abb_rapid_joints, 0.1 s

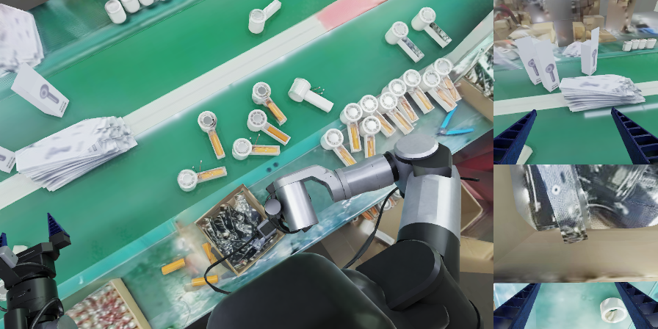R joints -42 -56 69 -124 -46 83 -112, 227 -198 18, 0 -1 -100, 99 17 0, 99. L joints 3 34 16 -115 40 35 96, 495 379 240, 96 -6 -28, -8 -99 -6, 103. Camera 173 -26 1023, 23 -14 -96, -52 -86 0
T_ROB_R: MoveAbsJ [-42.0,-56.1,68.5,-123.7,-45.5,83.1,-112.3], vmax, fine, tool0;
T_ROB_R: g_MoveTo 98.6;
T_ROB_L: MoveAbsJ [3.3,34.1,15.9,-115.3,40.3,35.0,95.9], vmax, fine, tool0;
T_ROB_L: g_MoveTo 103.4;

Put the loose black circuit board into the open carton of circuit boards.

T_ROB_R: MoveAbsJ [-41.9,-55.8,68.7,-123.0,-45.7,82.7,-112.7], vmax, fine, tool0;
T_ROB_R: g_MoveTo 57.6;
